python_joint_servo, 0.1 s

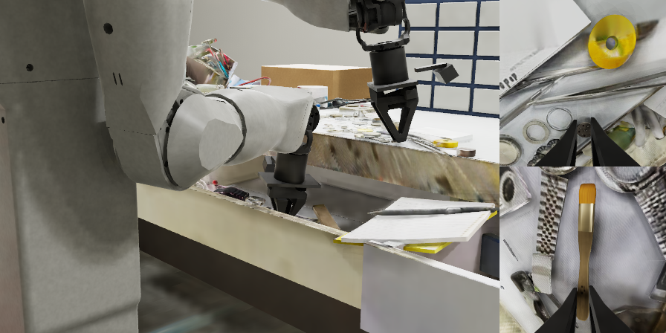R joints -5 6 21 80 81 -50 83, 471 30 -167, -3 15 -99, 87 -49 -10, 12. L joints 74 12 -103 -81 122 50 -44, 550 -161 16, 14 -14 -98, -72 -69 -1, 13. Camera -344 -727 186, 68 70 -21, 72 -69 0
right.servo_j([-0.083, 0.108, 0.360, 1.392, 1.410, -0.870, 1.448])
right.gripper.move(0.012)
left.servo_j([1.297, 0.213, -1.792, -1.422, 2.122, 0.881, -0.766])
left.gripper.move(0.013)

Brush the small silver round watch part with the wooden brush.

right.servo_j([-0.077, 0.103, 0.363, 1.385, 1.421, -0.880, 1.430])
right.gripper.move(0.008)
left.servo_j([1.292, 0.214, -1.793, -1.423, 2.115, 0.878, -0.758])
left.gripper.move(0.010)
